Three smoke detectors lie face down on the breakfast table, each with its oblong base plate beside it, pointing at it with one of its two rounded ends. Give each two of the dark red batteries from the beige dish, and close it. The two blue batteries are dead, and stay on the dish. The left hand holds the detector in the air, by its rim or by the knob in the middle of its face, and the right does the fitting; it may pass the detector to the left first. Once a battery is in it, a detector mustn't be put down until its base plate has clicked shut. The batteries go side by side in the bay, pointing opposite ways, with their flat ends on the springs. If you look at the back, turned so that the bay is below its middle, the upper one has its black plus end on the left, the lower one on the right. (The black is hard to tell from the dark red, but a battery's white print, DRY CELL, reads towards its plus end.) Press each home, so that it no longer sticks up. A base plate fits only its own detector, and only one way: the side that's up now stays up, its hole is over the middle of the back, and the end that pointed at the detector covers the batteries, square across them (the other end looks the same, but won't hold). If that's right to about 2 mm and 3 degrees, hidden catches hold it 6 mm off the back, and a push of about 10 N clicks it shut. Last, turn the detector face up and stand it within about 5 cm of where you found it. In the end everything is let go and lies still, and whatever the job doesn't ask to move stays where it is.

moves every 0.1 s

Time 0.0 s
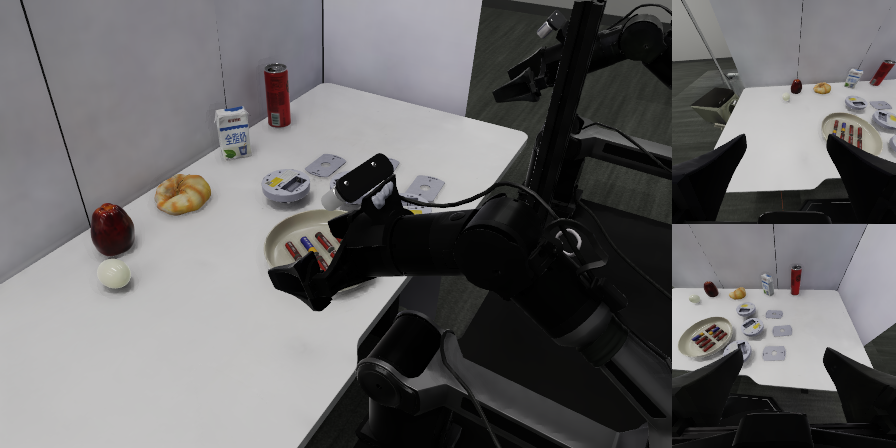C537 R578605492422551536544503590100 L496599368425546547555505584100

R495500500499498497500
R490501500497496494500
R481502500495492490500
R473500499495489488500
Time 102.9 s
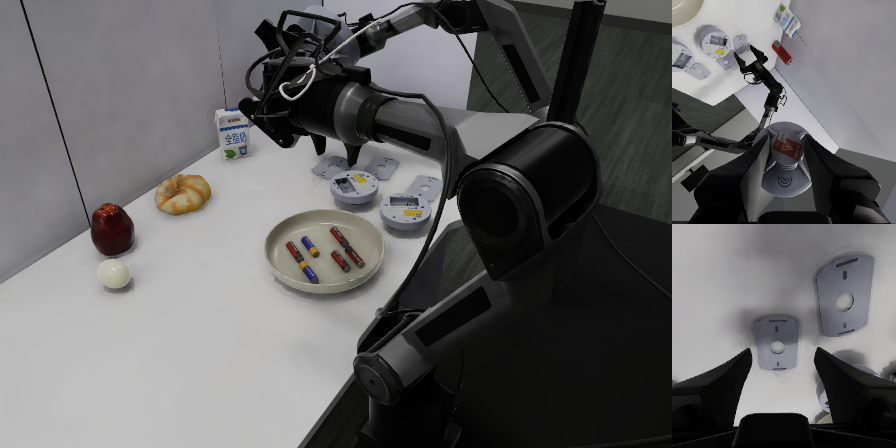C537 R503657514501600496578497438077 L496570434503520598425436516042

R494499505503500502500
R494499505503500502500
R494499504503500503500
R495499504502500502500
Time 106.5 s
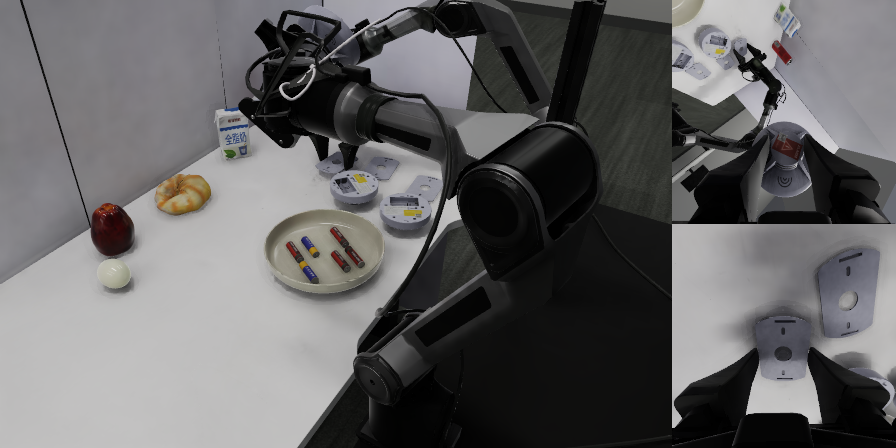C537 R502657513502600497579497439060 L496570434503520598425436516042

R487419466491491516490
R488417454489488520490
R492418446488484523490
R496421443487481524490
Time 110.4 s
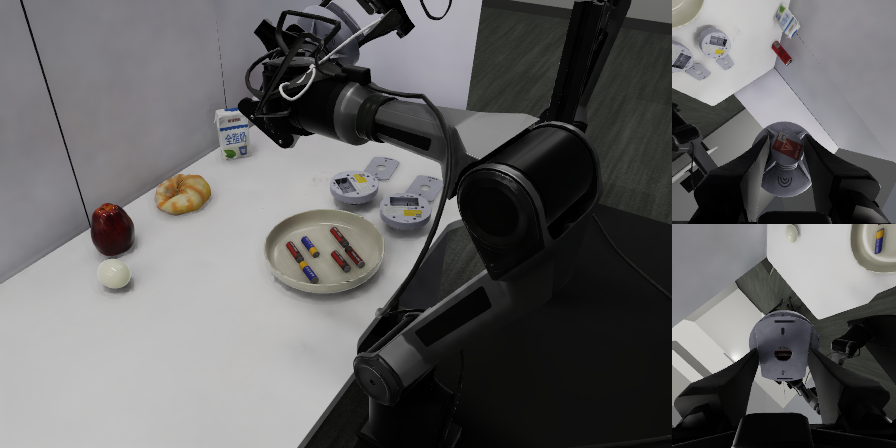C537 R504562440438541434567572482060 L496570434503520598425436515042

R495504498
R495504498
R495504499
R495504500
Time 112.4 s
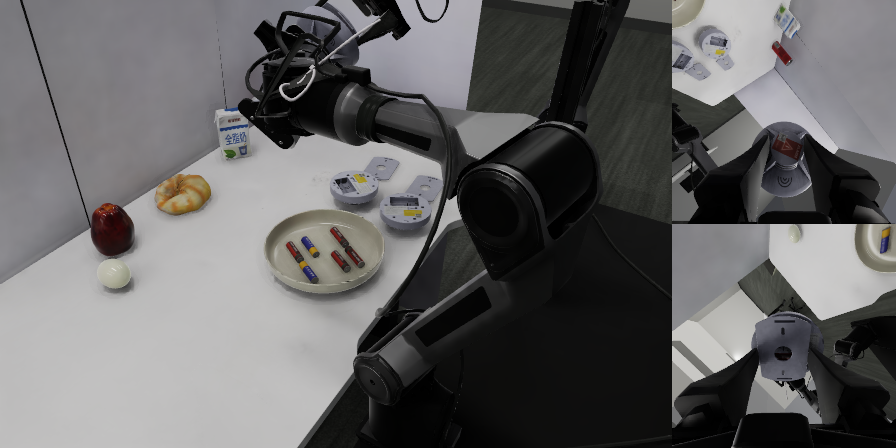C537 R502563440436540435566573480060 L495570434503520598425436515042

R497511497
R496513496
R495514496
R497513496 L502498500
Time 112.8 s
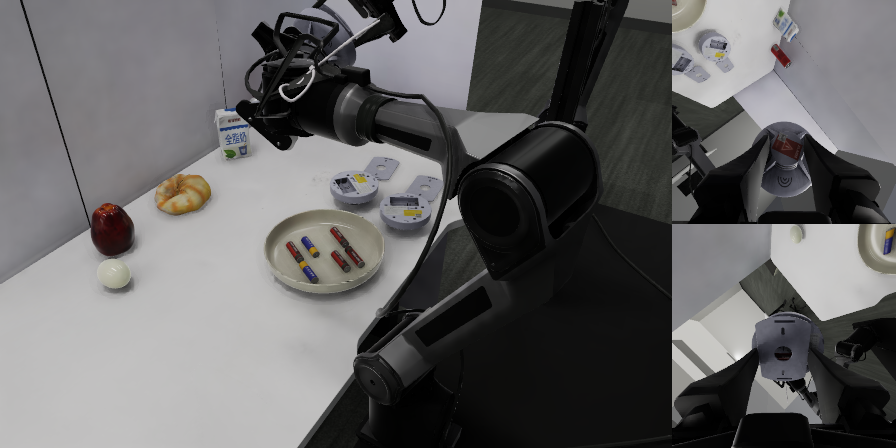C537 R501563440435540435565573480060 L494570434501521598425436515042

R498512496 L503498501
R499512496501499497490 L504498501
R499512496501499497490 L504497501
R499512496500498497490 L504498501
R499512496500498497490 L504498501
R499512496501498497490 L504498501
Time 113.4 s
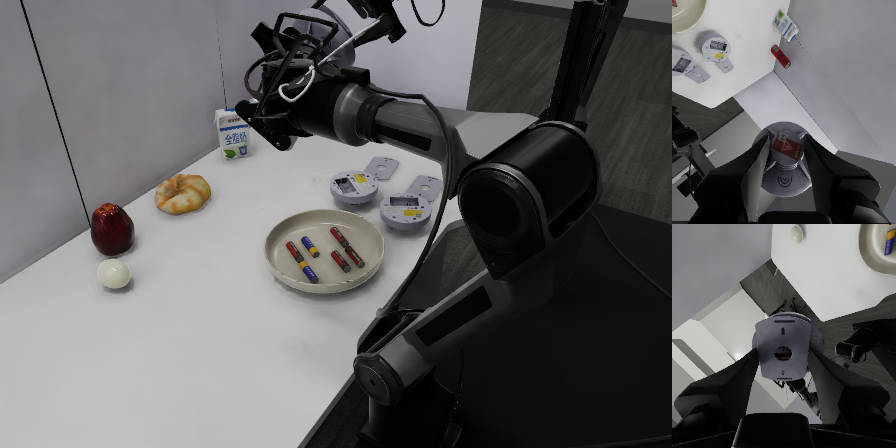C537 R501563440435539435565574480060 L494571434501521598425436515042

R499511496500499497490 L503498501
R499511496500499497490 L503498500
R499511496500499497490 L503498500
R500511496500499497490 L504498501
R500511496500499497490 L503498500
R499511496500499497490 L503498500
R500511495500498497490 L503497500
R500510495500498497490 L503497500
R503502500500498497490 L504497500
R507493504500498497490 L504498500
R508493505500498497490 L503497500
R508495505
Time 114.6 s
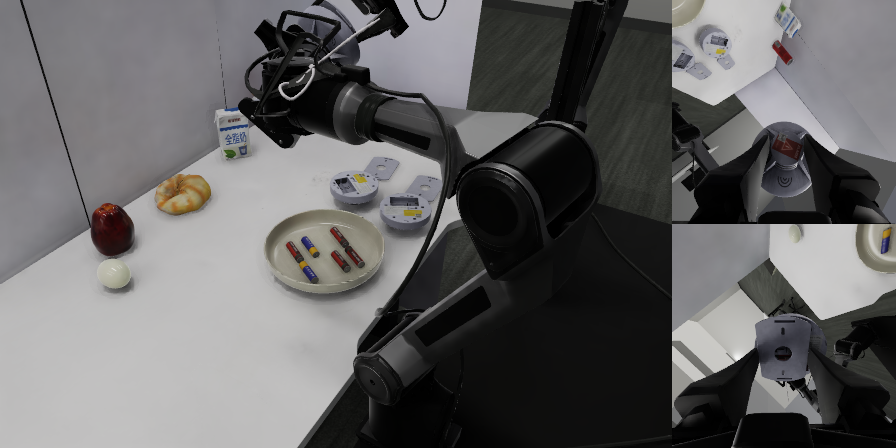C537 R501562441436540434566572480060 L496570434504520598425436516042

R508498504 L497501500
R509498503 L496502499
R510498502 L496502499
R511499500 L496502500
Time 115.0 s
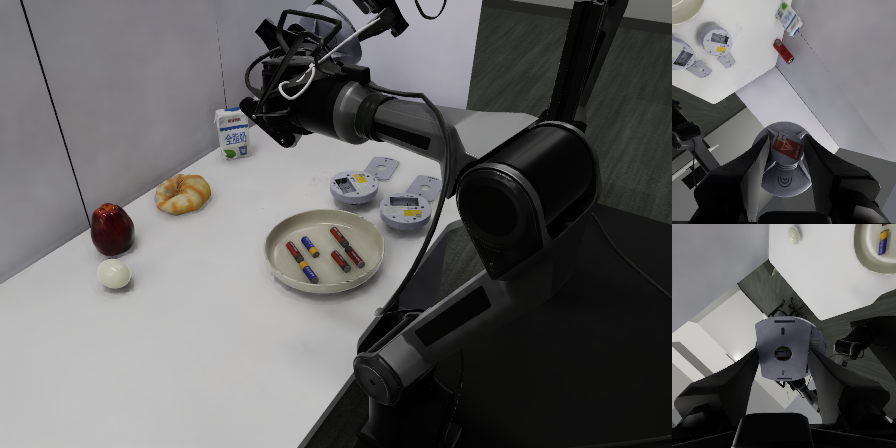C537 R502562441437541434567572480060 L496569434505520598424437517042

R510500499 L496502500
R508499498 L496501499
R507497499 L496502499
R507496499 L497501500
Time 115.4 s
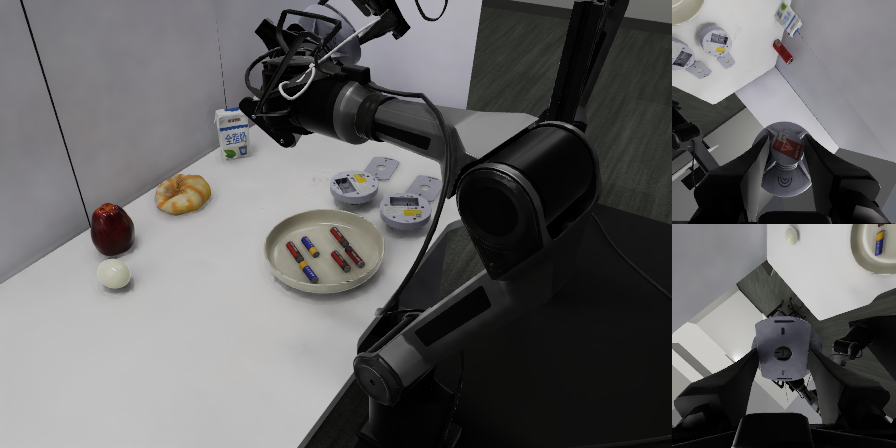C537 R502563441437542434568571480060 L496569434504520598425436516042

R507496499 L497501500
R507496499 L497501500
R507496499 L498501500
R507496500 L498501500
R506496500 L498501500
R505496500 L498501500
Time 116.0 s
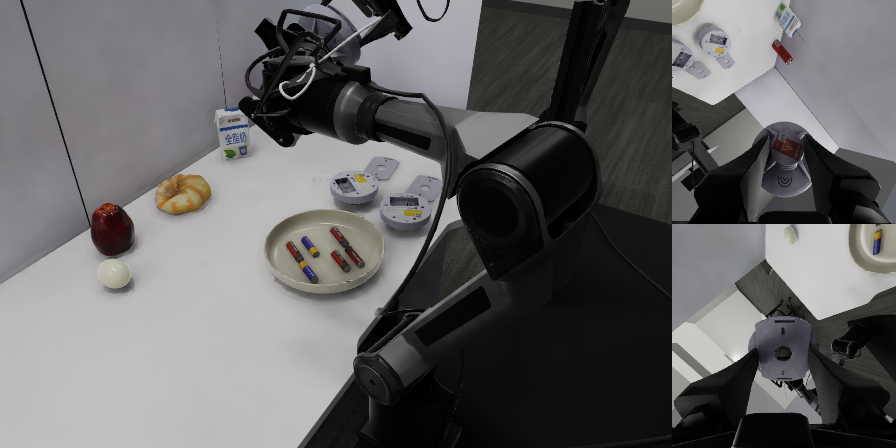C537 R503563441438542434568571481060 L496569434504520598425436516042

R504495500 L499501500
R502497501 L499501500
R501498501
hold
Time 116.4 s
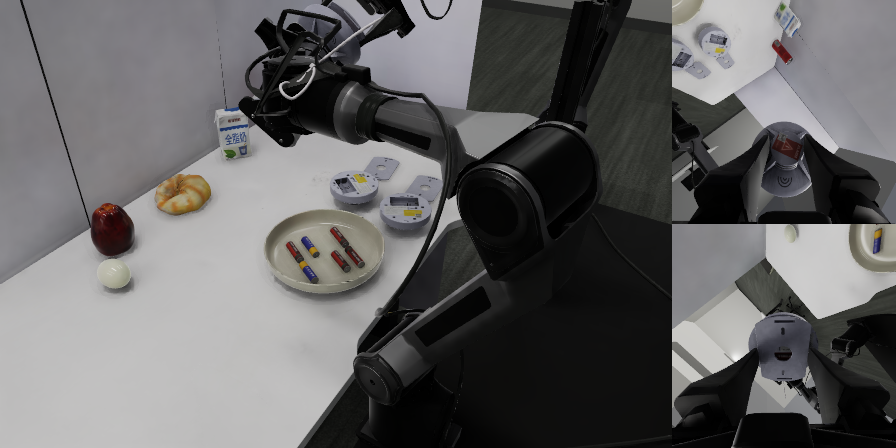C537 R504563441438542434568571481060 L496569434504520598425436516042

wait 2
R500499499
R500499498501501501490
R499499497
R498500497
R495500499
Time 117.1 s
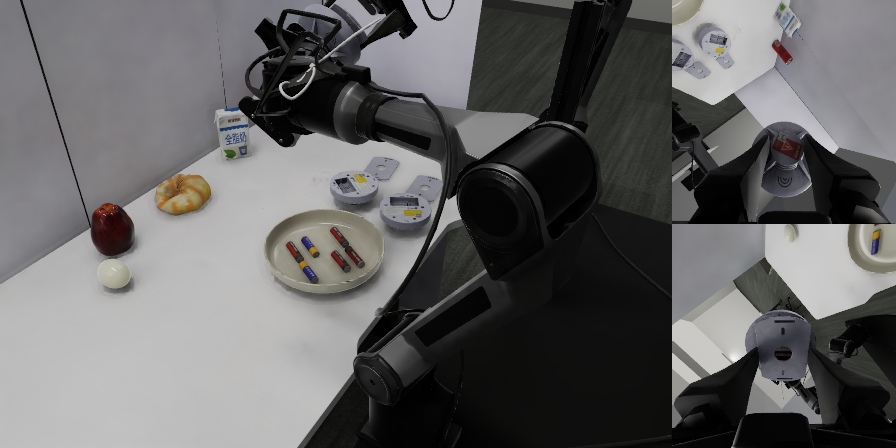C537 R505563440438542434568572483060 L496569434504520598425436516042

R494501500
R494501500
R494502500
R494502500
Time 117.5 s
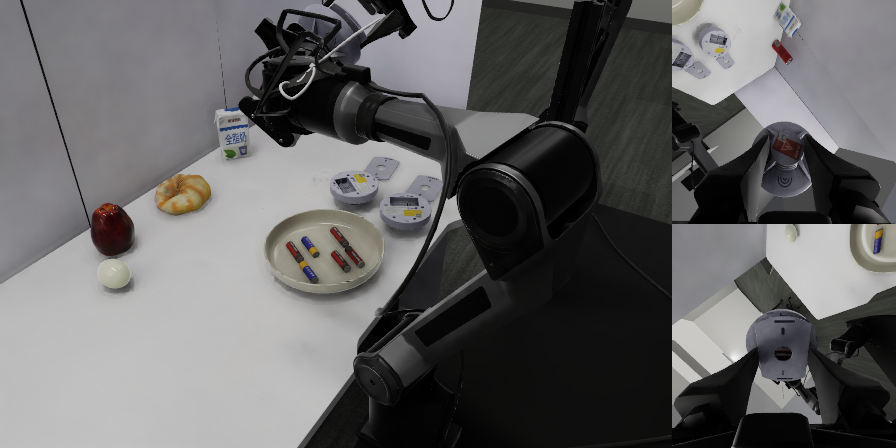C537 R504563440438542434567572483060 L496569434504520598425436516042

R494502500
R495502501
R494502501
R495503501
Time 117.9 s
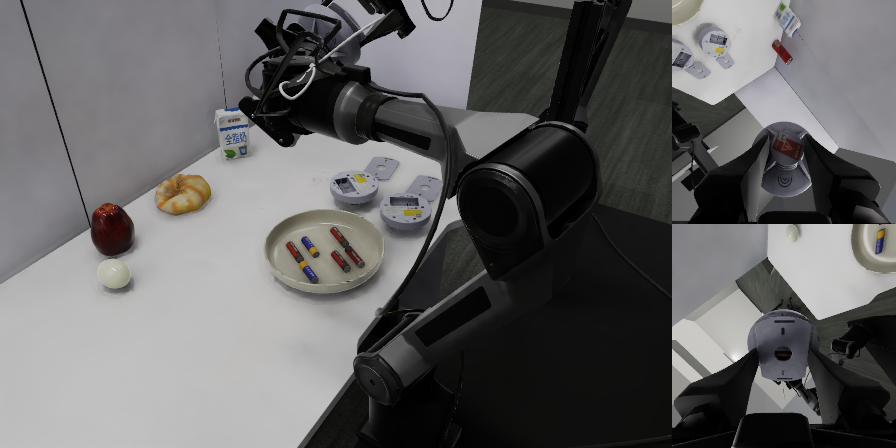C537 R504562440437542434566573482060 L496569434504520598425436516042

R496503500
R498502500
R499502500
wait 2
R498503499
R497505498
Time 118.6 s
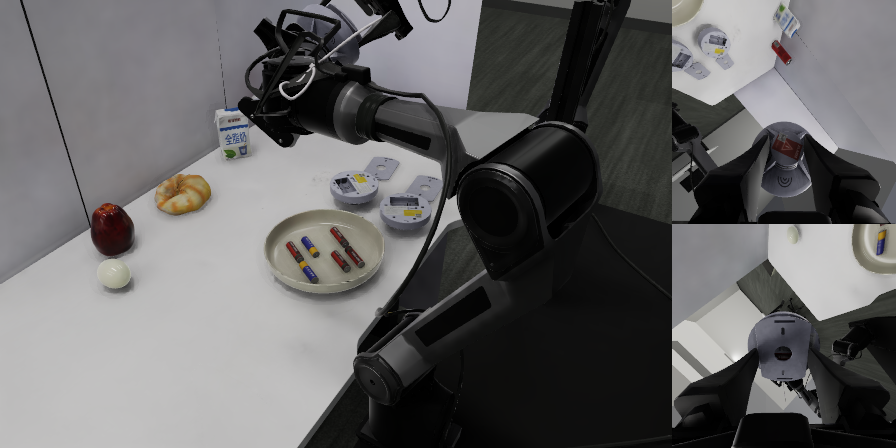C537 R503563440436541435566572481060 L495569434503520598425436515042

R496506498
R495508498
R494509497
R494510497 L503499500
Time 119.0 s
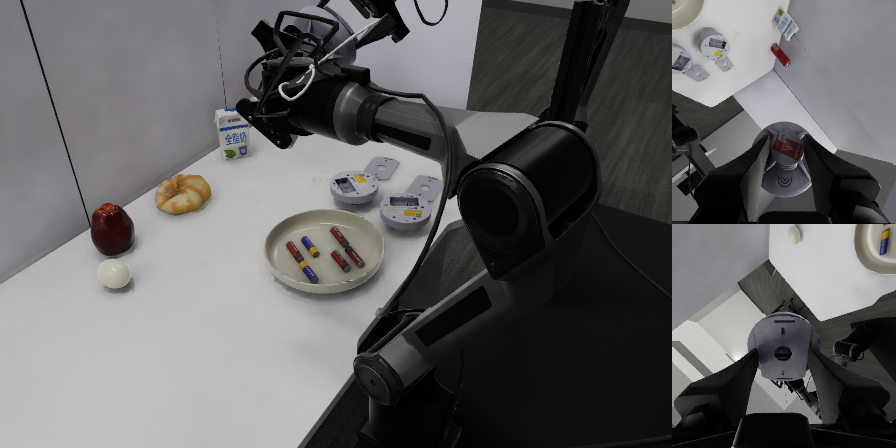C537 R502564440436541435566573481060 L494570434501521598425436514042

R496509497 L504499500
R497509497 L505499500
R498508497 L505498501
R498508498 L504498501
R498508498 L504498500
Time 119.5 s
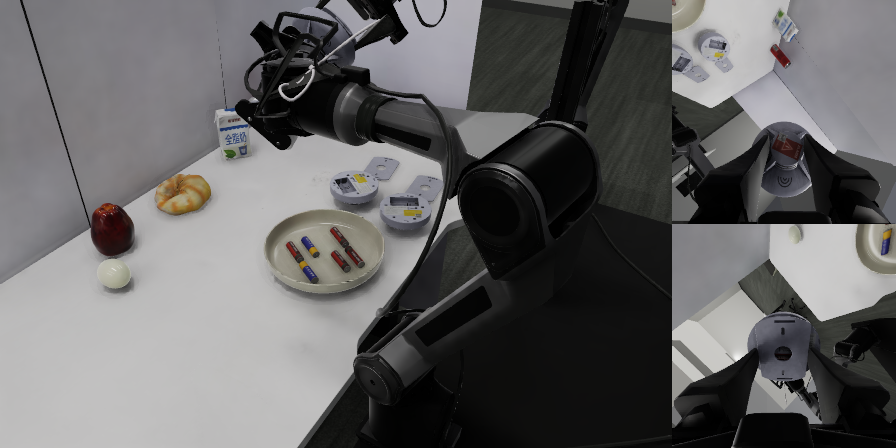C537 R501564439436540435566573480060 L494570434501521598425436514042

R497508498 L504498500
R498507498 L504498500
R498507498 L504498500
R499506499 L504498500
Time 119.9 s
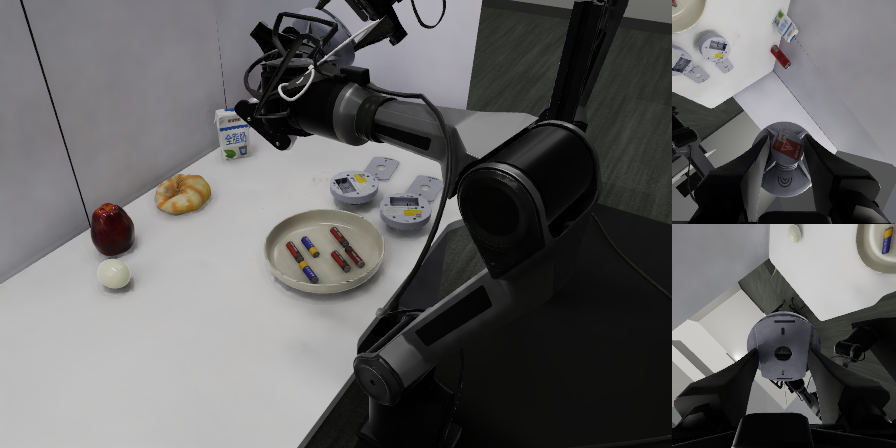C537 R501564439436540435566573480060 L494570434501521598425436515042

R499505499 L504498500
R500505500 L503498500
R499504501 L502498500
R499504501 L502498500
R499504501 L502498500
R499504501 L502498500
R499504501 L502498500
R499504501 L502499500
R499504501 L502499500
R499504501 L502499500
R499504501 L502499500
R499504501 L502499500
R502498500 L502499500
R505493500 L502499501
R507493501 L502499501
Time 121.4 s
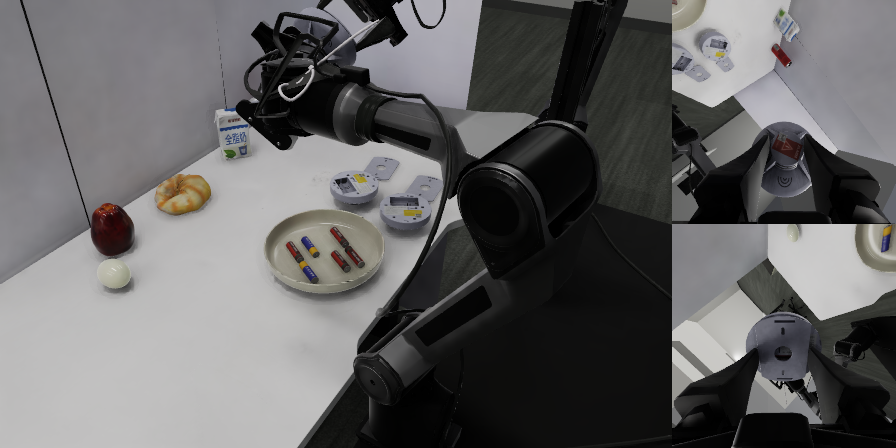C537 R501564439436541434567572480060 L495570434502521598424436515042

R507492502
R507493503
R507493504
R507493504
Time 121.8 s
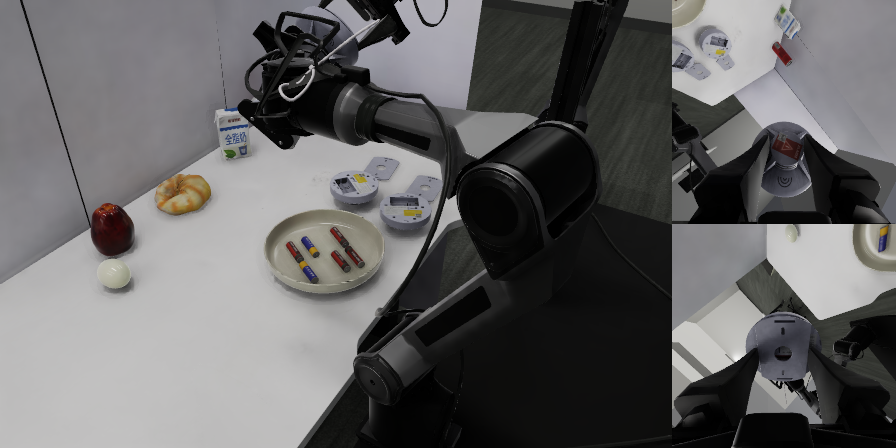C537 R502564439437541434567571480060 L495570434503520598424437515042

R506494503
R505494503 L498500499
R505494503 L498500499
R505494503 L498500500
R504494503 L498500499
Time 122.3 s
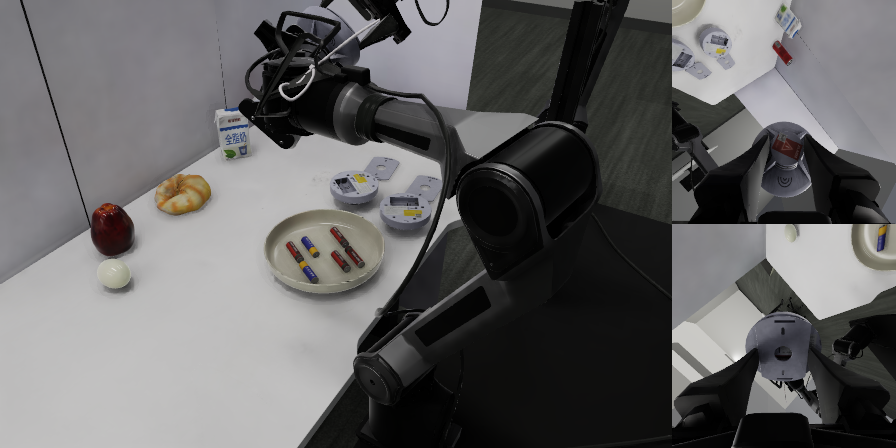C537 R502564439437542434567571480060 L496570434503520598424437516042

R504494502 L497500499
R503495501 L497500499
R502495501 L497501499
R502496501 L496501499
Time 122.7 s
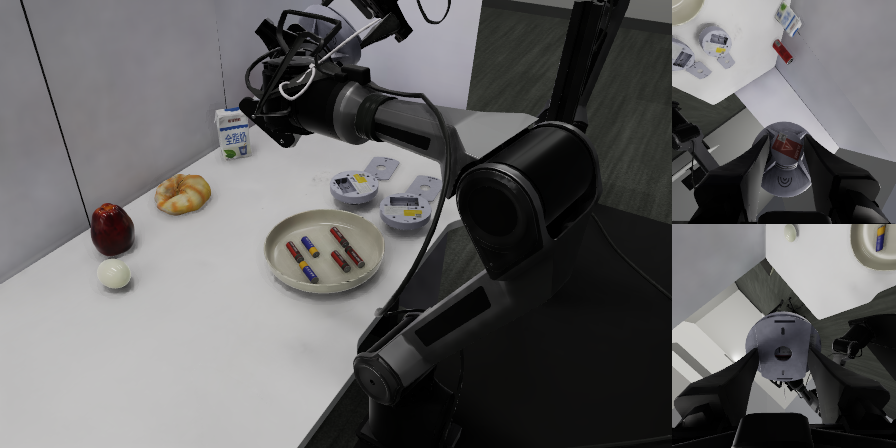C537 R503564439437542434568571481060 L496570434504520598425436516042

R502496501 L496502500
R501497501 L496502500
R501497501 L496502500
R501497501 L496501500
R501498501 L496501500
R500498501 L497501500
R500498501 L497502500
R500498501 L497502500
L497501500
L497501500
L497502500
L498501500
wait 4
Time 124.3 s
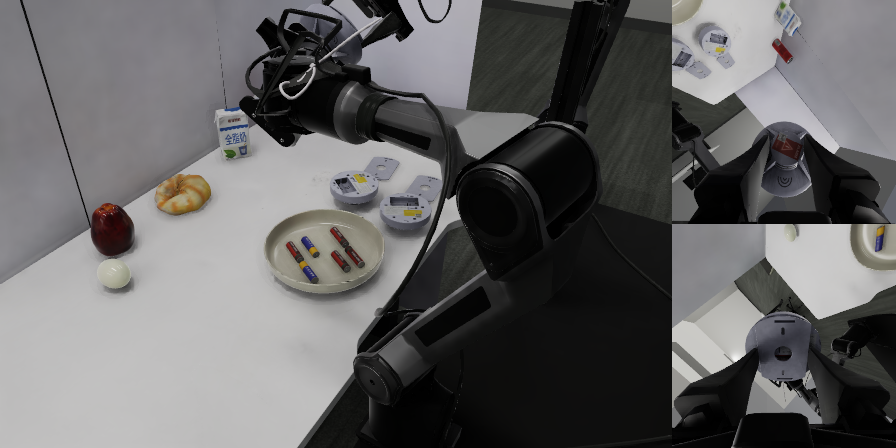C537 R503563439438542434568571481060 L496569434504520598425436516042

R500499501500500500519
R500499501500500500519
R500499500499501500512
R500502496497501498500
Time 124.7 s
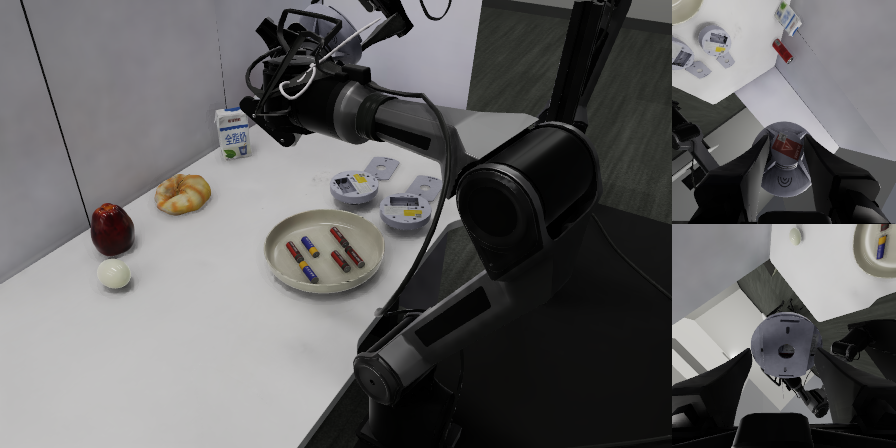C537 R503562440436542435565574483077 L496569434504520598425436516042

R499504495497501497500
R499504496497501497500
R502502501497501498500
R506499505
